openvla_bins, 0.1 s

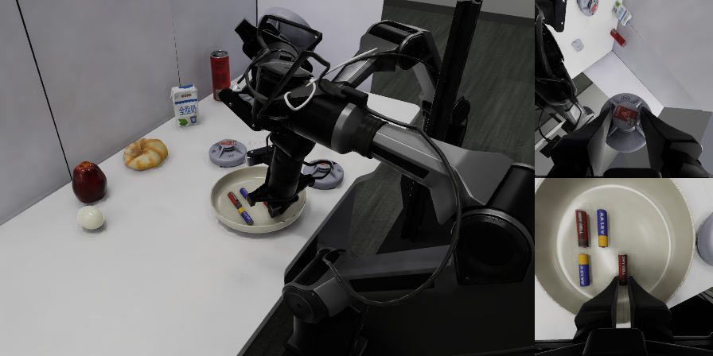R 18 66 951, -13 62 77, 89 -28 37, 13. L 14 -195 684, 0 -49 87, -71 -61 -34, 44. Camera 651, -1 -80 -60

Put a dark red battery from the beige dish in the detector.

128 124 126 128 128 128 0 128 128 128 128 128 128 52
